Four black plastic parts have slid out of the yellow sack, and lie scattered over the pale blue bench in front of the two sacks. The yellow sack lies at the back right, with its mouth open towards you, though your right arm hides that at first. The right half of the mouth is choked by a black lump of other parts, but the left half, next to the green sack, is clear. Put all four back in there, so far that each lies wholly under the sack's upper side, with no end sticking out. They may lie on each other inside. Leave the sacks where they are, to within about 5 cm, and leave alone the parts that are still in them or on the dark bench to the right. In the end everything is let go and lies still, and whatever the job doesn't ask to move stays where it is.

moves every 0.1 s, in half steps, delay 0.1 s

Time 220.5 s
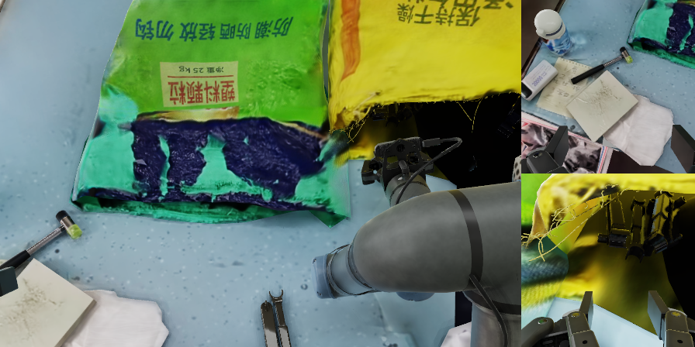C559 R566780432500557582598484511050 L408691324486586549597501525087

R500496492
R500496502
hold
hold
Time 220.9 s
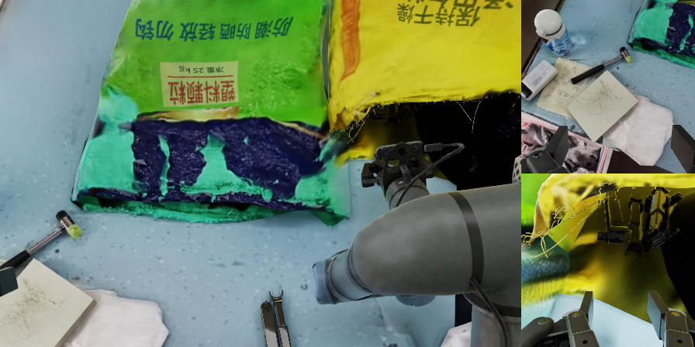C559 R566780431501557582599486509049 L408691324486586549597501525087

R497498497500506500500
R493496494500512500500
R484496481500530502500
R480494474500544502500
R471492462499564504500
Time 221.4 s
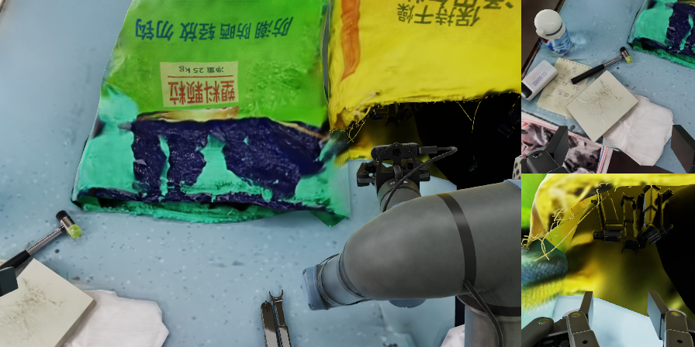C559 R565779429510557581599486497049 L408691324486586549597501525087

R468490457499574504500
R463488451501582504500
R461486449501582502500
R464488456501576504500
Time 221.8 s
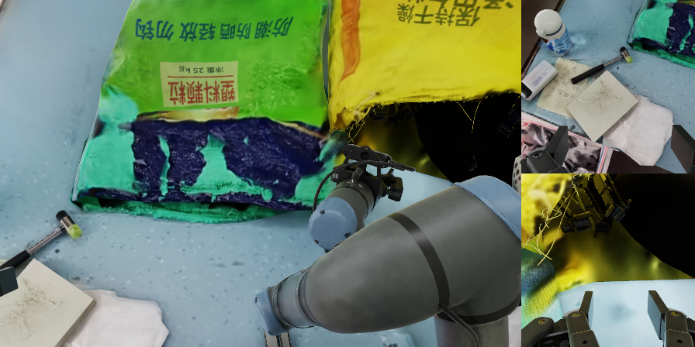C559 R559778421544558568588488453049 L408691324486586549597501525087

R473488468503554503500
R474490471503550503500
R483492477502536500500
R474488473503550503500
